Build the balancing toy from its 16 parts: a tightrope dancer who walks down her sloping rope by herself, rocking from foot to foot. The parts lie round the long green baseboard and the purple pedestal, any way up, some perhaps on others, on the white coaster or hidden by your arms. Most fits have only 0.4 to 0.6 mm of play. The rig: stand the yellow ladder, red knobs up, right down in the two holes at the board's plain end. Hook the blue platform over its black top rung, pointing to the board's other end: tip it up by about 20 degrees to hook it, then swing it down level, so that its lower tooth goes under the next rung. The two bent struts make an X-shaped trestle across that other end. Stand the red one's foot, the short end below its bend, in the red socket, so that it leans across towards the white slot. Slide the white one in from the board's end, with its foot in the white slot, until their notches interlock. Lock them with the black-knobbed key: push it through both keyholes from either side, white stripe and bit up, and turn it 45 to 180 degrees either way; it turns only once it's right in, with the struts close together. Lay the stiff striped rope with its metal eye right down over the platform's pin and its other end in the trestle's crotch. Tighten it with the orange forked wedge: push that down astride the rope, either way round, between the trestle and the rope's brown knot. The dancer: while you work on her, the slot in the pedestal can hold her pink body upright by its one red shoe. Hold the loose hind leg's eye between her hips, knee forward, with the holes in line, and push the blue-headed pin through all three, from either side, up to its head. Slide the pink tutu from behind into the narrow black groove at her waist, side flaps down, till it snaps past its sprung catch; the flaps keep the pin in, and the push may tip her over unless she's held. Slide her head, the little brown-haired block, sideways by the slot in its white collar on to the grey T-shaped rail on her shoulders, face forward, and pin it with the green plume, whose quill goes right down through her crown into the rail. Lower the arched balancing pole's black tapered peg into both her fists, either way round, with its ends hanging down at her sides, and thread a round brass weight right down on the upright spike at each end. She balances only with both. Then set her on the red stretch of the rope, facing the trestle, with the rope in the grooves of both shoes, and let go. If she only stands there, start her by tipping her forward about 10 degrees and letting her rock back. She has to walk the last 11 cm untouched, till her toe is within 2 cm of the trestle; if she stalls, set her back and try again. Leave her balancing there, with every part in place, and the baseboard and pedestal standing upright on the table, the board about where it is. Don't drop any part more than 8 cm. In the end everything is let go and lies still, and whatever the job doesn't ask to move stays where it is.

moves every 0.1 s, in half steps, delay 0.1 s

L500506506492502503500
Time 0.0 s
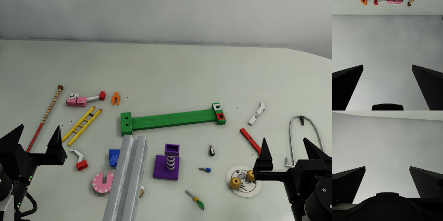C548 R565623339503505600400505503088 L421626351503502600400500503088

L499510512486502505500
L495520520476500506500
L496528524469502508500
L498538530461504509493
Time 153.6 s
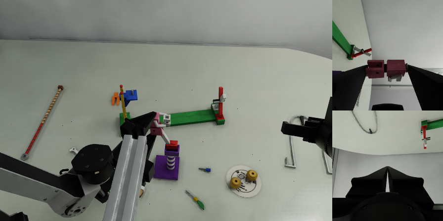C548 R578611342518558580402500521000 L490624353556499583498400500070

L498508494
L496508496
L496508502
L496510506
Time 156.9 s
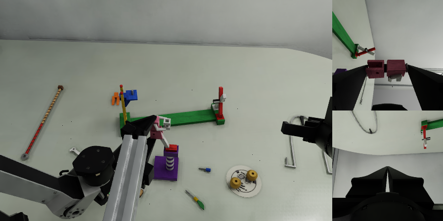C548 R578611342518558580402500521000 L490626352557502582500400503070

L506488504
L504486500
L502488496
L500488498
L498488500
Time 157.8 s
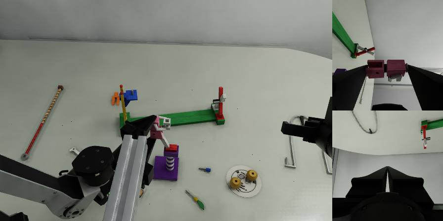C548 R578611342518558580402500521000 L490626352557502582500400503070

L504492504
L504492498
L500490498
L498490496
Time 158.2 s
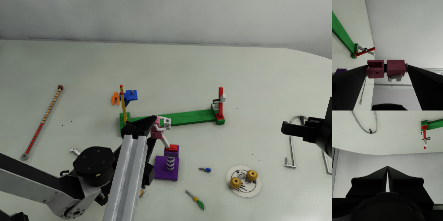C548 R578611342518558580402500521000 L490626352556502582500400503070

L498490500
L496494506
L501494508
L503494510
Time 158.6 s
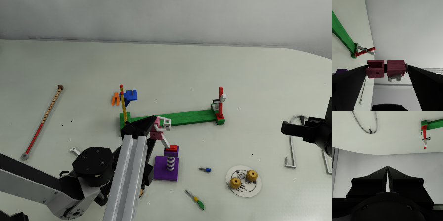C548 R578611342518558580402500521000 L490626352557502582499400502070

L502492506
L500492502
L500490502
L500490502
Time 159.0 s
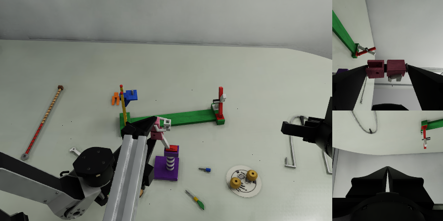C548 R578611342518558580402500521000 L490627352557502582500400503070

L500488502
L500488502
L500488502
L500490504
L500490502
L500492502
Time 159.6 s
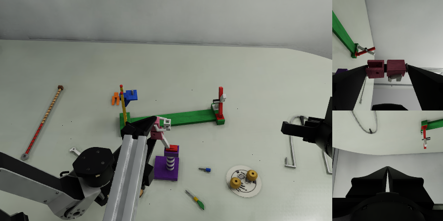C548 R578611342518558580402500521000 L490627352557501582499400502070

L500494502
L500496502
L500496502
hold
hold
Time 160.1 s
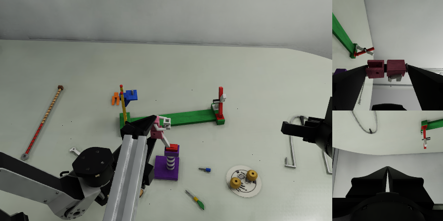C548 R578611342518558580402500521000 L490626352557501582498400502070

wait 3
L502506500500498500490
L500514500498496502490
L500516500
L500516500
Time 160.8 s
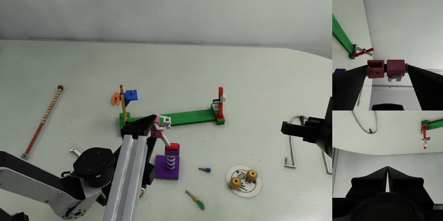C548 R578611342518558580402500521000 L490626352555500583498400502070

L500516498
L498518498
L498518498
L500514498
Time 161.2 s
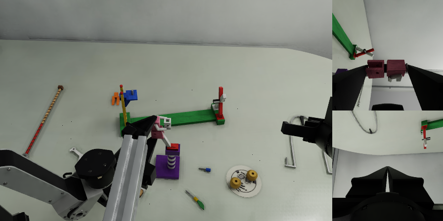C548 R578611342518558580402500521000 L491627353555500584497400501070

L498512496
L498510496
L498510496
L498510498
L498508498
L498508498
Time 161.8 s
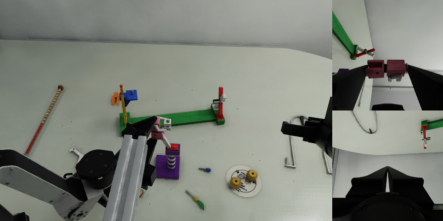C548 R578611342518558580402500521000 L491628353555500584498400501070

L498506498
L500504498
hold
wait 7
L500500500500500500514
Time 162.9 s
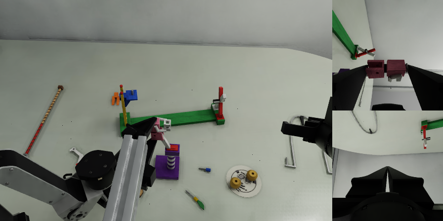C548 R578611342518558580402500521000 L490628352555500584498400502070

L500498500500500500512
L500498500500500500510
L502490502
L500490502
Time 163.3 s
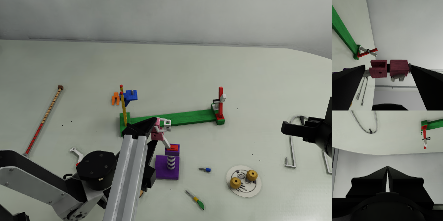C548 R578611342518558580402500521000 L490629352555502583500400503081

L500490502
L500492502
L500492502
L500494502
L500494502
L500496502
L500496502
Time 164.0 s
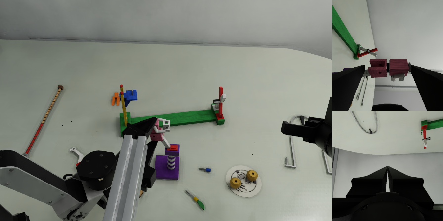C548 R578611342518558580402500521000 L490629352555502583500400503081

hold
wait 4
R492510503496492498514 L493500488
R482520505494484496506 L486498477
R472534506490476497500 L478502468498500498500
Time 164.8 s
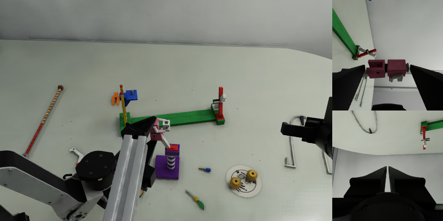C548 R576612342515559580401502517008 L489628351554501584499400502081

R466542506488472497500 L473504464494500496500
R462550507488468495500 L470510472487498493500
R458554507487466493505 L468512480483496491500
R454556507485464493506 L468516496477490488500
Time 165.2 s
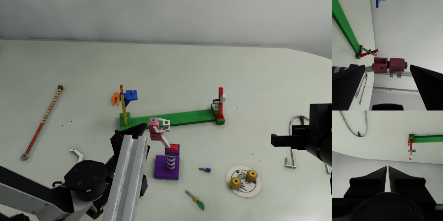C548 R569621344501564577400508495004 L483630347551506586494401510081

R452556507483462493505 L466518506471486484500
R454556505484462495500 L465518515471486484494
R454556505484464495500 L463516521471486482494
R456558505485464493505 L464516523469484482494
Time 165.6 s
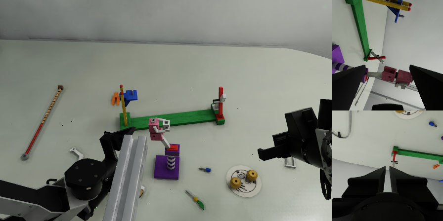C548 R561630345486571569405511469007 L477636348545520587482407531076

R452558505485462493505 L462518525469482484500
R452558503484462495506 L464516525471482482500
R452558503481462493500 L462518525469484482500
R454558505481464493500 L462520523469484484495
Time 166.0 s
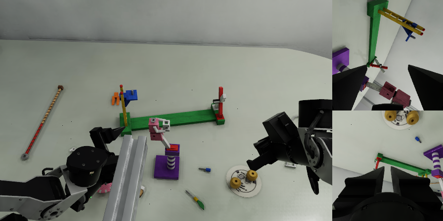C548 R553640346474578557417513445014 L471641352539536585467419549074

R452556505483462493500 L458518525469480484495
R452554507485462493505 L460522525469480484494
R452552507486462495505 L460524525467482484500
R452554505483462493505 L460524523467480484500
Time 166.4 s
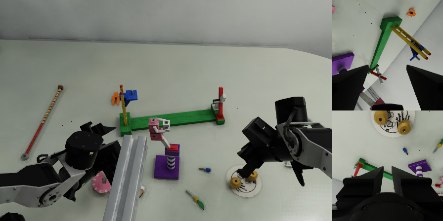C548 R544650347465584542435511425018 L465646355535550579453436561067

R454554505483464493500 L458524523467478486500
R452554505483462493500 L461522517467476488500
R452554505483462493500 L465522513467474490500
R456552503483466493505 L470520506468474494495
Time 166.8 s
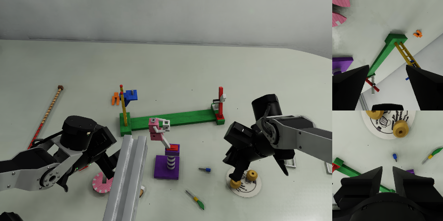C548 R536659348462589525457507410020 L459650358529564572438456564066

R458550503484468495505 L476520502468472496495
R464542501488472495500 L480518499470474496495
R472536500490478497500 L482518497470474496500
R484520499494488498500 L482518495468474496500
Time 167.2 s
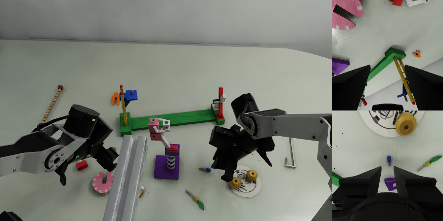C548 R530667349462592511475501403024 L454652357518577562424471558060

R492508501 L484518495468474496500
R496502500 L482518495468474496500
R496500502 L482520495468474496500
R496498502 L480520495466472496500
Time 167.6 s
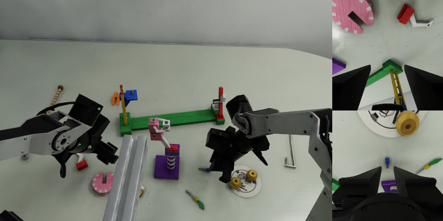C548 R529669349462592509476500403024 L452654356512586549415483550060

L480520495466472496500
L480520495468472496495
L480520495468472496495
L479520493466472496500
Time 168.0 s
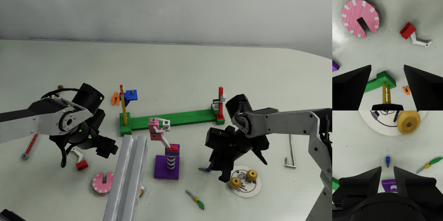C548 R529668349462592509476500403024 L448657355507595530406496533056

L480520495466472496500
L480520495466470496500
L479520493466470496500
L479520493466472496500
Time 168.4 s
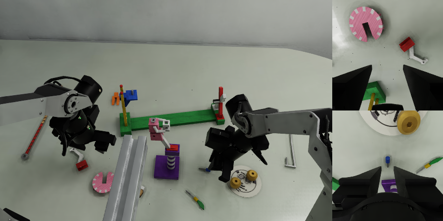C548 R529668349462592509476500403024 L445659354505599511401504514056

L479520493466470496500
L480520495466470496495
L479520493466470496495
L479520493466470494495
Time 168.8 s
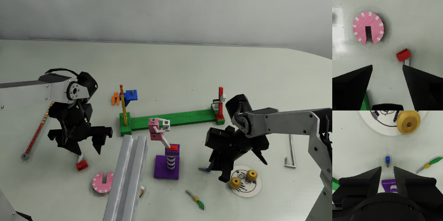C548 R529668349462592509476500403024 L442662353508599491400507494052

L479518491466470494500
L477518494466470496500
L479518493466470494500
L481518493466470494500
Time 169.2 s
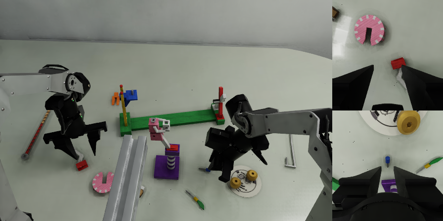C548 R529668349462592509476500403024 L439664352515595473404507474050

L481518493470472496500
L488514495478480498500
L488512495478480496500
L490510495476478496500
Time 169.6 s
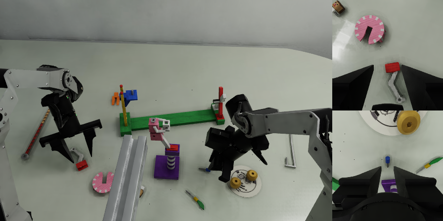C548 R529668349462592509476500403024 L437666351521590461409504460050

L490510495480482497500
L492510495484486497500
L494508494484486495500
L496506496488490497500
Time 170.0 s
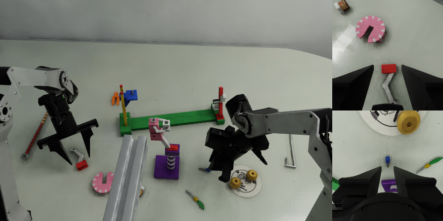C548 R529668349462592509476500403024 L435667351526585454413501451050

L498504496492494499500
L502500496496496498500
hold
hold
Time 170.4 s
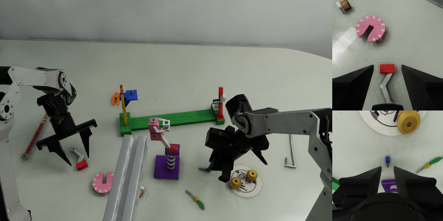C548 R529668349462592509476500403024 L435667351527584453414500449050

hold
hold
hold
hold
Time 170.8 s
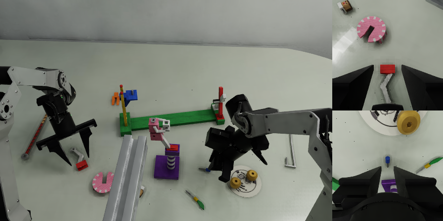C548 R529668349462592509476500403024 L435667351528583453414500449050

R502510500
R504520502
R504518500
R504518496
R502518496
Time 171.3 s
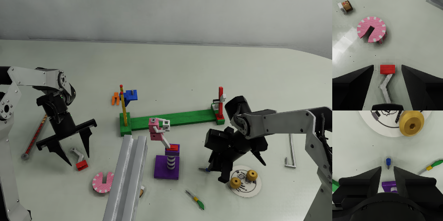C548 R528671349462592509477500403024 L435667351529583453414500448050

R502520496
R502520496
R502520496
R502520496
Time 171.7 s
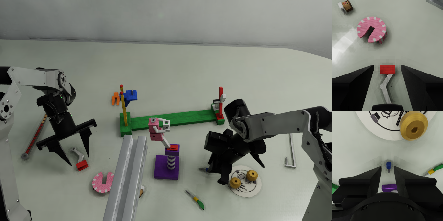C548 R528673350462592509477500403024 L435667351529583453414500448050

R504514494
R504508494498500500476
R502504498498500500476
R502504498500500500489
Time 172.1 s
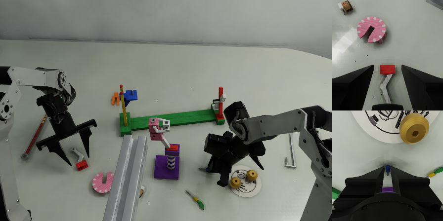C548 R528675349461592509477499403009 L435667351529583453414500448050

R502504498500502500492
R502502498500502498492
R504502498500500498492
hold
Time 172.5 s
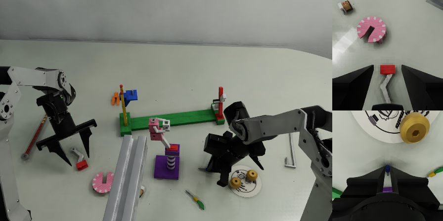C548 R528675349461592509477500403009 L435667351529583453414500448050

hold
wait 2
L500512500
L500520500
L500518500
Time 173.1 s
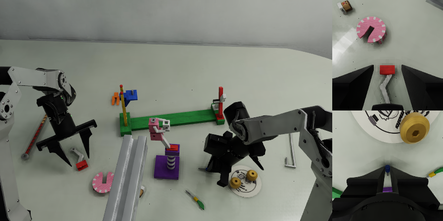C548 R528675349461592509477500403009 L435669350529583452414500448050

L500516500
L500516502
L500518502
L500516502
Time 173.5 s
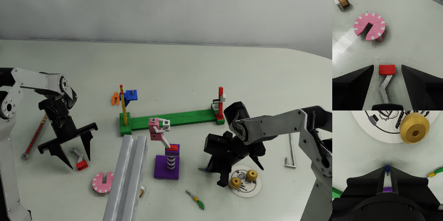C548 R528675349461592509477500403009 L435671350529583452414500448050

L500516502
L500518502
L500514502
L500506500500500500460
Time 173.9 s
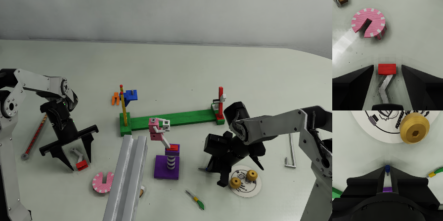C548 R528675349461592509477500403009 L435674350529583452414500448050

L500502502500500500460
L500502502500500500464
L500502502502500500471
L500502504502500500471
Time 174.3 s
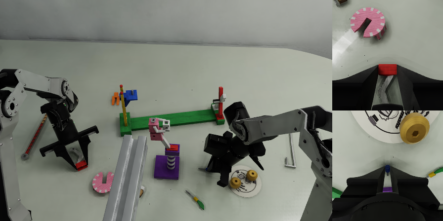C548 R528675349461592509477500403009 L435674350529583452414499448029

L500500502500500500471
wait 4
R498488500 L500488502
R498474502498502502492 L500476502
R494458504498504506492 L498464504504500504490
R489446511503506510493 L499460508508500505490
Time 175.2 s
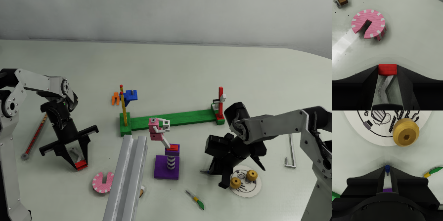C548 R530674346463593505476495403009 L435672350529582451415498448029

R483440513501514518493 L497464516517500511490
R481442509498518522493 L495470520523502514490
R480450505496522524493 L496480524529502518490
R478456504494526529493 L496488524534502522490
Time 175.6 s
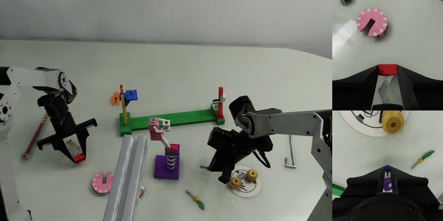C548 R528665346454589505465488407009 L434668354522590462416497446029

R480460501492526531493 L496492526534502524490
R482464497492526529493 L498490526534502524490
R482462499492526529493 L498492528536502521490
R482460497492526531493 L498492526536502521490
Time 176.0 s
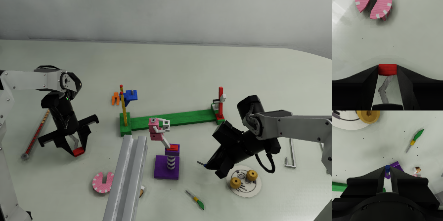C548 R525660344441580507451471418009 L432669360507598483417496444029

R482462497492526531493 L498492524534502524490
R482462497492526529493 L500492526534502524490
R482462495492526529493 L500492526534502522490
R482460495492524529492 L500494526534502522490
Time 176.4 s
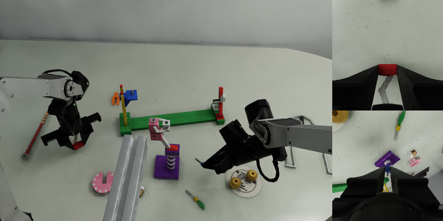C548 R522655342429570513442454433009 L430669366491599506419496442029

R481460493492524529492 L500494524534502522490
R482460495494524529492 L500494524532502522490
R481460491494524529492 L500494524532502522490
R479460489492522529492 L502496524532500524490
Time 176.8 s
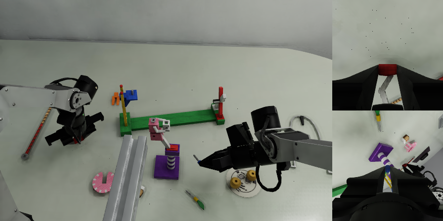C548 R520651340422558521440437451009 L429669372475593527420496440029

R479458487494522529492 L502498522532500524490
R479458487494522529492 L502500522530502522490
R479458485496520528492 L500500522530502522490
R479460485496520528492 L500502522530500524490
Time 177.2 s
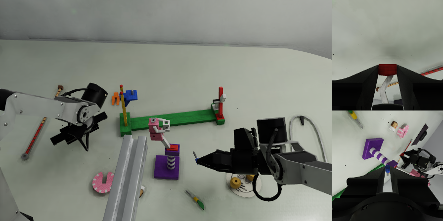C548 R517646338418547532444423470009 L427668378461579547422499438029

R479460485494522529492 L499504520530500524490
R479460484494520527492 L501506520528502524490
R479458482496518526492 L499512514524502520490
R479460482496518526492 L501518510519500519490
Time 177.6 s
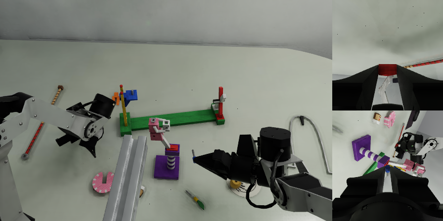C548 R515641336418536545455412489009 L427668384450561562423502437029

R481468485501508518492 L500516502509500513490
R481470485503504514492 L502520500505502508490
R485470489499508516492 L500516500507500508490
R483468487499508518492 L498516498505500508490
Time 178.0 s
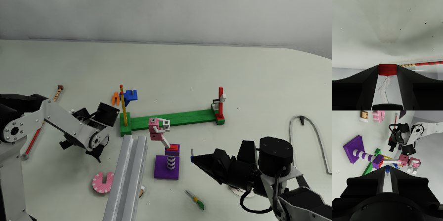C548 R513638335420530552463407498009 L426671386447553566423502436029

R485474489503502512492 L500512496500500506490
R485476489505498510492 L500510496
R489476493501502512492 L502510498
R489476493501504512492 L502512500
